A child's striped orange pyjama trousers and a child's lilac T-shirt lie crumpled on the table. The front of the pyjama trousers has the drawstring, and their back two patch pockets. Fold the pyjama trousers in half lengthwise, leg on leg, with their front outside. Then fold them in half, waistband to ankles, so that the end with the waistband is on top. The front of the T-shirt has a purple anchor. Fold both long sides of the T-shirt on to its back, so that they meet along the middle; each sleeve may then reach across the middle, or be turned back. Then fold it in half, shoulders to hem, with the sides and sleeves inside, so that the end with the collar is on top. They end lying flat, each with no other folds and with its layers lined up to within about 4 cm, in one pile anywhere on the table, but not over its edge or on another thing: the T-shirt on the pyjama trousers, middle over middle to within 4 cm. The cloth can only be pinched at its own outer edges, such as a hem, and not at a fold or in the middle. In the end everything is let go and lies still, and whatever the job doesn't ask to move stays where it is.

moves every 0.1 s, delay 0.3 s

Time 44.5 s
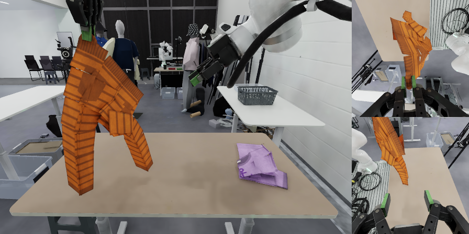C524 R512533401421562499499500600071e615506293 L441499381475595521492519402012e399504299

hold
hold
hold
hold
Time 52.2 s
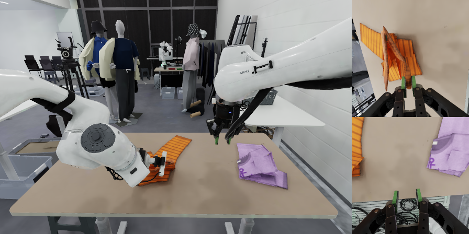C524 R545592396500600509600500500037e602504286 L468620385512580559495560420012e392504284

L501517481500500496490
L499511489
L497508496
L499504501
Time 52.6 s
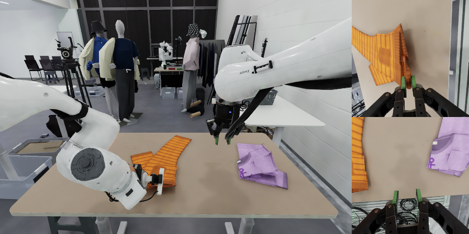C524 R545592396500600509600500500037e602504286 L468630376516579558499559420012e395504286

L500503501
L499503500
L499503500
L499503500
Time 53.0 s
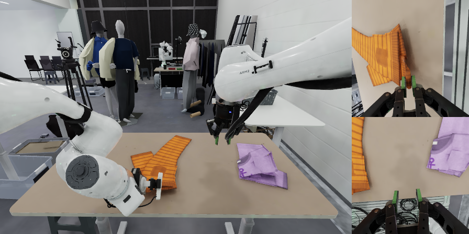C524 R545592396500600509600500500037e602504286 L468631374518579559500559420012e396504286

L500502500
hold
hold
hold
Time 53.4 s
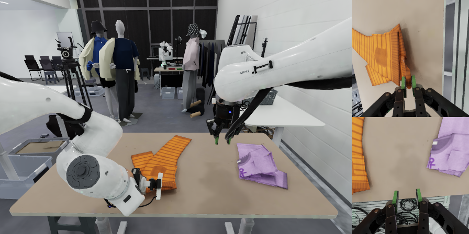C524 R545592396500600509600500500037e602504286 L468632374517580558500559419011e396504286

R495491501500493504511 L499485500
R490482502500486507512 L499469501
R488476502500483510521 L498456502
R489478501500483509513 L498456501
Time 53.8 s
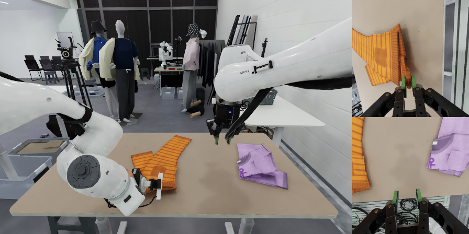C524 R545592396499600509600501502038e602504286 L468632374517580558500558419011e395504285

R488478501501483509519 L498457501
R488478502502483509513 L499452503
R488477501502483510509 L497446504500500501490
R488478501502483510500 L496444504499500502490
